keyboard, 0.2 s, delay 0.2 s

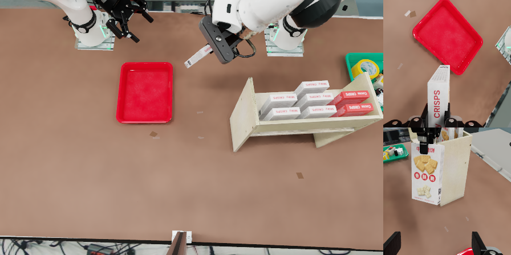R -148 616 541, 70 62 -35, -45 1 -89, 89. L 67 610 477, -36 89 26, -57 -44 70, 22. Camera 1045, 0 95 32, 100 -1 0

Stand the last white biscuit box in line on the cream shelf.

R> a4 r3 w2 L> d24 f1 s3 k3 e4 l2 x1
